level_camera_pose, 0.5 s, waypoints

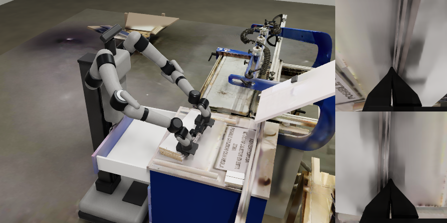R 105 1178 1313, 6 95 30, 90 8 -42, 0. L 202 1174 1505, -9 99 4, -90 -10 43, 0. Camera 1166, 0 56 83, 100 0 0
R526794578506595530590508458000 L550793626491599504410490543000

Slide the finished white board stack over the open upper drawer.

R524795581499595532593512466000 L543795632484599499407485534000
